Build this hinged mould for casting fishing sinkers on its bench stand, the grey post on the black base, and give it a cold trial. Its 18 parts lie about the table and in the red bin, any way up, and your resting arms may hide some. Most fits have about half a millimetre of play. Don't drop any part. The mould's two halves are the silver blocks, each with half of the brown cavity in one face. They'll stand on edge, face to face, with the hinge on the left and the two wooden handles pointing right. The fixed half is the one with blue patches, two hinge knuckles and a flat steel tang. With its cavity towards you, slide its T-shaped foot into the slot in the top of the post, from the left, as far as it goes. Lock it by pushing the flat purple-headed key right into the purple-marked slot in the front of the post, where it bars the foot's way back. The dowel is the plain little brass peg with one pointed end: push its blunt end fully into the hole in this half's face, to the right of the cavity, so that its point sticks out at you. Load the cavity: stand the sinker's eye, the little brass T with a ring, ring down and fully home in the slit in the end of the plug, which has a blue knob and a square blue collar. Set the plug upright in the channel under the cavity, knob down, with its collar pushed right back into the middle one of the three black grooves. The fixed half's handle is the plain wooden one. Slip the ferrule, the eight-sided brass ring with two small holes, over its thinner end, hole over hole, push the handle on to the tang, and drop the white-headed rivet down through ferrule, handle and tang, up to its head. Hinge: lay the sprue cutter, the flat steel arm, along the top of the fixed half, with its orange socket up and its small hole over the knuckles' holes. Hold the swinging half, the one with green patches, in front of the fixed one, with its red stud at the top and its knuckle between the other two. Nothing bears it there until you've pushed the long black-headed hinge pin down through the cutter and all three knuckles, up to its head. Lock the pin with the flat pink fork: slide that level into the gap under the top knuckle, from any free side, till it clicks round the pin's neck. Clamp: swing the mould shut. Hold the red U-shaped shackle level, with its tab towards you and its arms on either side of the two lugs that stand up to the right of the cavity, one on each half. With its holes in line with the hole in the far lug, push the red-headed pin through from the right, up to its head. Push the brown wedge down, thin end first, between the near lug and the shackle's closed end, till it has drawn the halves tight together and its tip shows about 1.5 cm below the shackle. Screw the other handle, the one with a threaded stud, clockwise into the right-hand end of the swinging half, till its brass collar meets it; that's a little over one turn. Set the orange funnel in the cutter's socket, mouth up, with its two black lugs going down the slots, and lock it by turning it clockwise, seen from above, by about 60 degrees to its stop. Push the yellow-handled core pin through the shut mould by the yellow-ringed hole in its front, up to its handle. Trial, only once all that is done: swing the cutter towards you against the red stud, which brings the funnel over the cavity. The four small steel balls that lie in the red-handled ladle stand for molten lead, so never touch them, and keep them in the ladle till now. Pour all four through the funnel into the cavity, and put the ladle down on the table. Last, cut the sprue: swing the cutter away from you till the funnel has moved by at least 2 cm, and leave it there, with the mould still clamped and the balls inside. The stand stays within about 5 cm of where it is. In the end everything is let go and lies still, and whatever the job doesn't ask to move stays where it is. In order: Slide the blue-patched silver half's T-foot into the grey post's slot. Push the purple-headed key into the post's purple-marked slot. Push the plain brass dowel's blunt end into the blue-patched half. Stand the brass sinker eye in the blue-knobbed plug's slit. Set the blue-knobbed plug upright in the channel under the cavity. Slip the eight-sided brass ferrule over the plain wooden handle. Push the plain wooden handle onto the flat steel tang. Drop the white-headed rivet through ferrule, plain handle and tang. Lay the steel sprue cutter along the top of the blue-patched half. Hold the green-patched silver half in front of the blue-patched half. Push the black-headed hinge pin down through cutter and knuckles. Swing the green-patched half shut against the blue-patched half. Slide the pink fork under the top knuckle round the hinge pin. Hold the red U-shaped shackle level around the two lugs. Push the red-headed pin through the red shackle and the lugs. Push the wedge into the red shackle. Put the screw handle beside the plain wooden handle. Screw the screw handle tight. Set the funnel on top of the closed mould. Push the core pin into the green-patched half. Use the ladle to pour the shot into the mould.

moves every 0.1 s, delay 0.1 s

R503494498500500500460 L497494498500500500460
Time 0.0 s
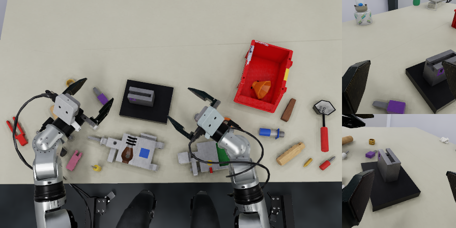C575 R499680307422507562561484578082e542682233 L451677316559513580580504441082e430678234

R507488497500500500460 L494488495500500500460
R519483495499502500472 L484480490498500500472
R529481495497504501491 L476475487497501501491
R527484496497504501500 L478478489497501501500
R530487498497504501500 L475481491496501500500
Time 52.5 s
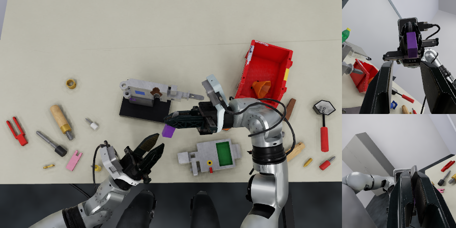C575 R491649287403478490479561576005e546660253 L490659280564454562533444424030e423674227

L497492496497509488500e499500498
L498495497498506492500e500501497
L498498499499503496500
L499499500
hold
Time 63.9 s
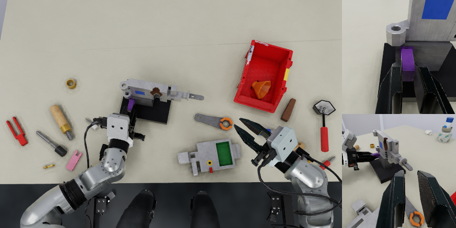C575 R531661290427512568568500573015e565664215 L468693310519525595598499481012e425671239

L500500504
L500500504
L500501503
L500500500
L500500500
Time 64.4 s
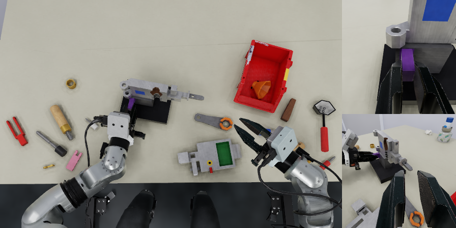C575 R531661290427512568568500573015e565664215 L469693311519525595598499481012e426671239

hold
hold
hold
L500499499
hold
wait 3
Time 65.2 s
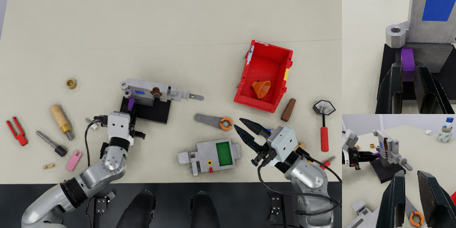C575 R531661290427512568568500573015e565664215 L469693311519525595598499481012e426671239

L500500500501500500514
L500500500501500500512
L500500500500500500509
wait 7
R507503502503499493510 L499498493
R513506503505498485510 L497496485
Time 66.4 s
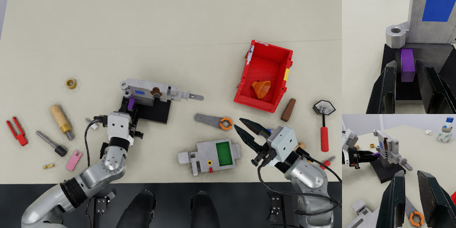C575 R531661290427512568568499573017e565663215 L468693311519525595598499481022e425671239

R518509503506497480506 L495492481
R517512501505496479500 L494489482501502499500
R517513499504495479500 L488481486500505498500
R516514498504494479500 L482475489498509498500
R515514497503493479500 L482466493498511497500
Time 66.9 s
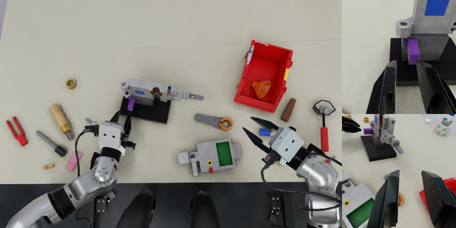C575 R538665290429528565560475576025e566659215 L463689304521527594597501478022e419665234

R514514496501493480500 L486461496498512496500
R511510497500495486500 L493469498499509495500
R511511496500496487500 L496467499501509496500
R511512495499495486500 L498463499502510496500
R511511495499495486500 L496463501502509497500
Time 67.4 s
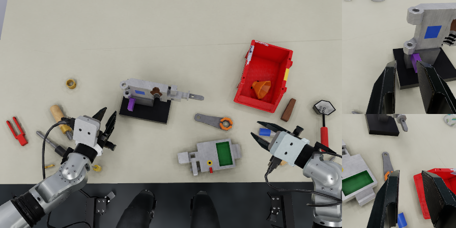C575 R543670288433545559545461581025e567656215 L458676302536529589593499463022e413646229

R512512495499495485500 L498461503504512495500
R514515494498494483500 L498460505506514495500
R512512495498496487500 L494468507506509497500
R513513494498495486500 L492470508508510497500
R515515492498495483500 L489469509509512497500
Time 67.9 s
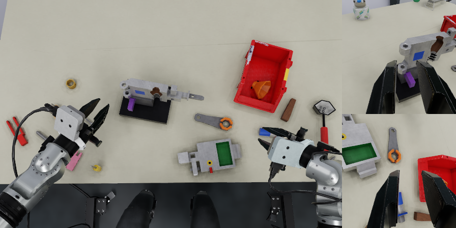C575 R547674286440560553530456584025e568653215 L457663302552523582585497447022e414633227

R519519491497493479500 L479472511511513498500
R520519490496493479500 L473479511510513499500
R521519490496493479500 L465494508508512499500
R522519489496493479500 L461504505505510501500
R522518489496494480500 L459514499501508501500
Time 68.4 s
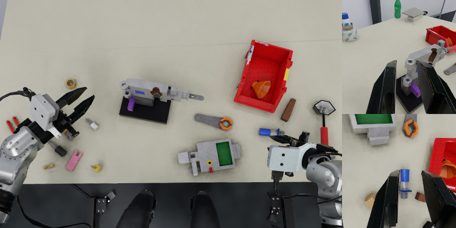C575 R554681282454577544509455589025e569650214 L452655305570511571571499430022e413637228

R522517490496494480500 L460520494499507501500
R516512493497496486500 L469516494499504501500
R517512493497495485500 L481507497
R519514491497494483500 L491499500
R523516490497493479500 L495496501
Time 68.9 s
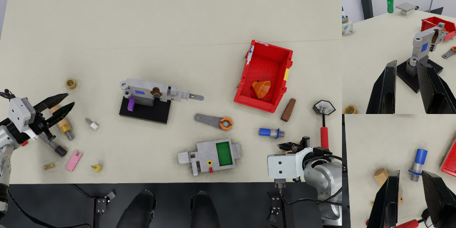C575 R562688277474590535487461591025e569647213 L439662304577511562563499422022e413645231

R523515490497493479500 L496497501
R522513492498492479500 L496496501
R522513493499491479500 L496496501
R522512493500491479500 L496497501
R521510493500490479500 L497497501
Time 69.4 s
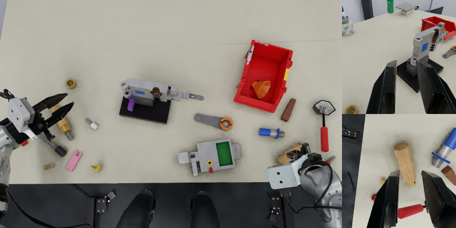C575 R571694273498596529466472590025e569645211 L439662304577511563563500422022e413645231

R520507495500490479500 L498498501
R518504498500490480500 L499498501
R513502499500493486500
R512503497500494488500
R512503497500494488500
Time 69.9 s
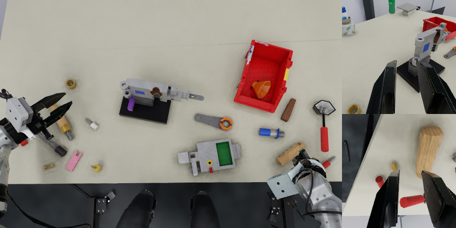C575 R577697271519594529448485584025e569644210 L438661304577511563564500423022e413645231

R512502497500493488500
R509500499500495491500
R509500498500495491500
R509499500500494489500
R511499499500493487500
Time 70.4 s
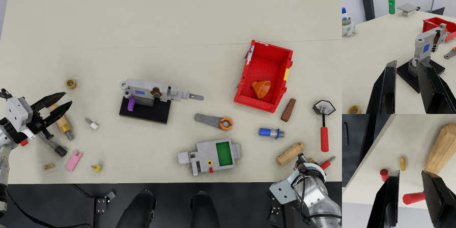C575 R580698269529591530440492580025e569644209 L438661304577511563564500423022e413645231

R509499499500496491500
R506501498500498495500
R503500500
R503500500
R503501499
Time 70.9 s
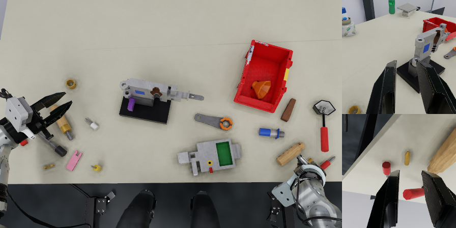C575 R583698269536587532434499575025e569644208 L438661305577511563564500423022e413645231

R503501499
R503501499
R502501499
hold
hold
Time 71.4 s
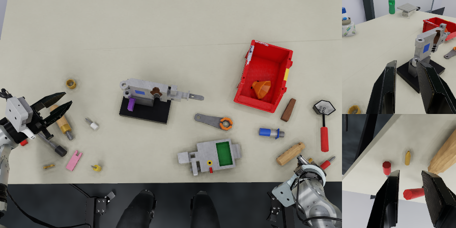C575 R583698269537587533434500575025e569644208 L438661305577511563564500423022e413645231

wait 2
R503507502
R505513504
R506516504500499500500
R506516501
R505513501
R503510501
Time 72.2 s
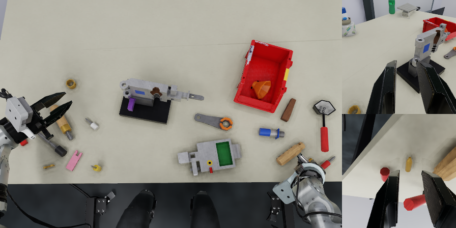C575 R585702271536587533434499575025e569646210 L438661305577511563564500423022e413645231

R502509501
R502508502
R503508503
R503507502
R501505501
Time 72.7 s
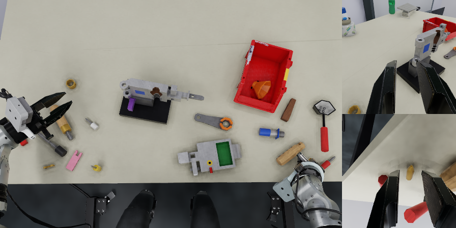C575 R586706272536587533434499575025e569649212 L438661305577511563564500423022e413645231

R500502500
R498502499
R498502499
R498502499
R498502499
R498502499
R499502499
R499500499499499501475
R498499499499499501475
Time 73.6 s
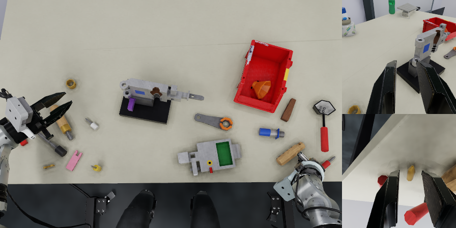C575 R587706272537587533434499575019e568650212 L438661305577511563564500423022e413645231

R498498499499499501487
R499499499499500500494
R499499500500500500494
R499499500500500500494
hold
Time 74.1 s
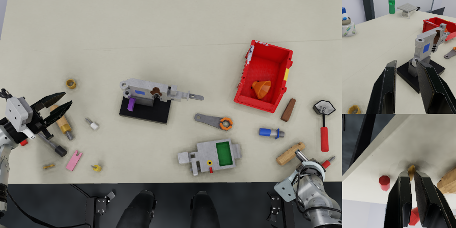C575 R587706272536587533433500574007e569649212 L438661305577511563564500423022e413645231

hold
hold
R499483498
R499467496501501500494
R484465505504499504494
R468470519509496508494
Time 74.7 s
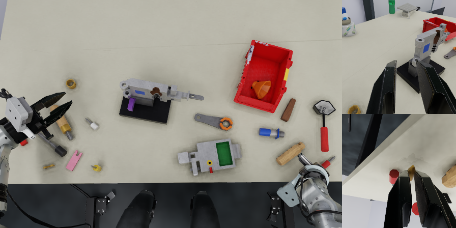C575 R587702269537588530434503575007e569644211 L438661305577511563564500423022e413645231

R460477522510494510494
R473485514506496506494
R473489512505496506494
R469490513506495507494
R461490514507493509494
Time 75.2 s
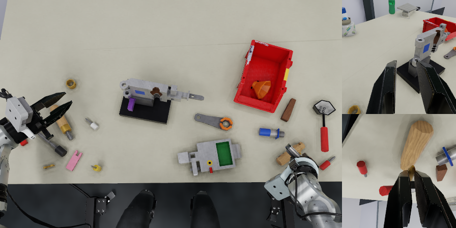C575 R573694276524588541429488569007e569642211 L438661305577511563564500423022e413645231

R472494509504495507494
R471494508504495508494
R468493508505494508494
R460490511507493510494
R471494507505495507494
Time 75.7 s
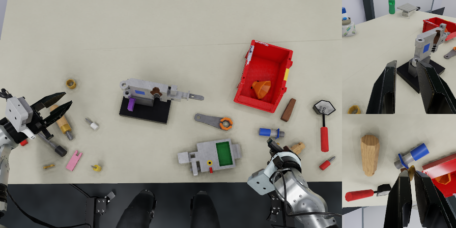C575 R558690281509586550424473560007e569643213 L438661305577511563564500423022e413645231

R471495507504495508494
R468494509505494509494
R460491511507493511494
R473496506504495507494
R473497506504495507494
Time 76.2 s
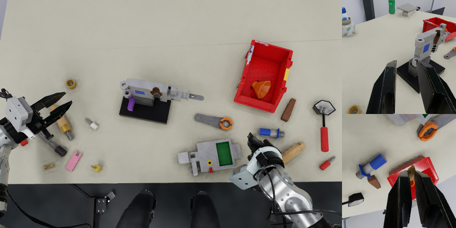C575 R544686286493581558423458549007e569647216 L438661305577511563564500423022e413645231

R470495510505495508494
R461491513507493510494
R474495508504495506494
R474496507504495505494
R469494509505494506494
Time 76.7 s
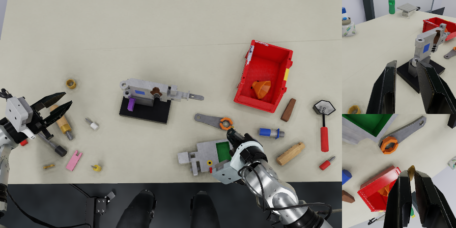C575 R531684290478575562425446539007e567654222 L438661305577511563564500423022e413645231

R460491512506492509494
R472495508504494505494
R473495507504495504494
R469493508505494505494
R460489510506492507494
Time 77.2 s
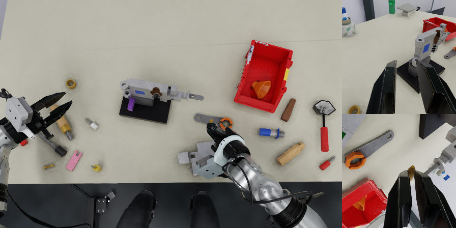C575 R516681294464568564428436527007e564660229 L438661305577511563564500423022e413645231

R472493507504494504494
R473496508504495503494
R474498509504495502494
R471497511504495503494
R476498509504496502494
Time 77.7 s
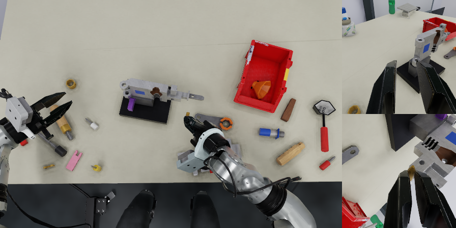C575 R503679298453561564431430517007e558665237 L438661305577511563564500423022e413645231

R479497507503496502494
R487497505503498501494
R491499506
R492501506
R491501507
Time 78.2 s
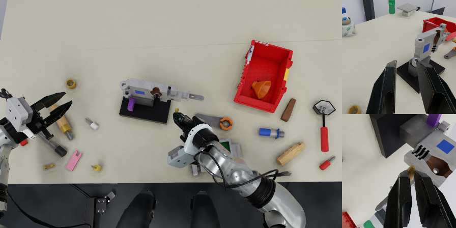C575 R497680300451560563431429514007e554667241 L438661305577511563564500423022e413645231

R491500507502499500494
R492499507
R492500507503498499494
R492499505503498500494
R493497504503499500494
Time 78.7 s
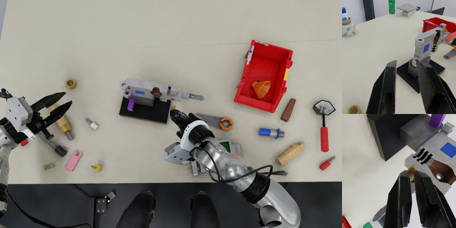C575 R495682302451560563431429514007e552668242 L438661305577511563564500423022e413645231

R494495502
R495494502
R496494502
R496494501
R496494501
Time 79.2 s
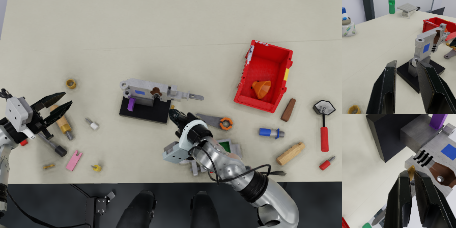C575 R495683303451560563431429513007e552668243 L438661305577511563564500423022e413645231

R497495501
R497496500
R498498500
hold
hold
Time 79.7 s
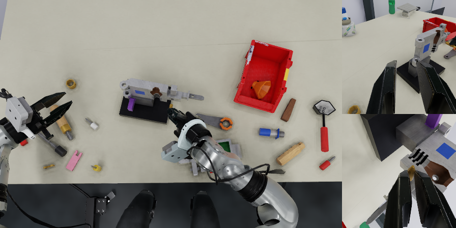C575 R494681303450559564431429512007e551668243 L438661305577511563564500423022e413645231

hold
R500500502499499500494
R501500504498498501494
R502501505496498501494
R503502506495499501494
R503500506497500501494
R503500506
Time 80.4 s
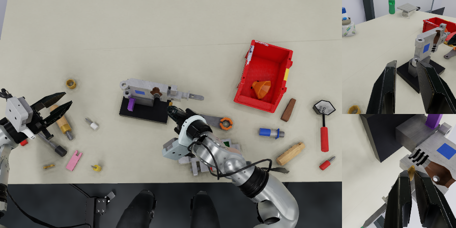C575 R494682305449560561431429512007e551666245 L438661305577511563564500423022e413645231

R502499504
R502499504
R502499503
R501499503
R501499503
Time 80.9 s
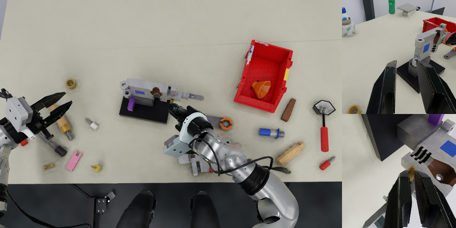C575 R494682306449561561431429513007e551666245 L438661305577511563564500423022e413645231

R501499504
R501499503
R501499503
R501499502
R501499502
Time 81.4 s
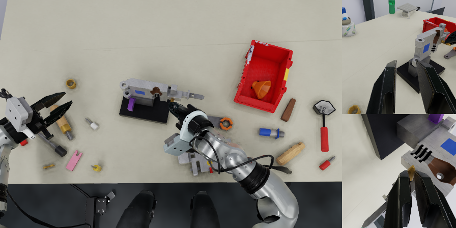C575 R495682307449561561430429513007e551666246 L438661305577511563564500423022e413645231

R501499502
R501499502
R501499502
R501499502
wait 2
R501500500499500501494
R500500499499499501494
R500500497
R500500497498498501494
R501500498
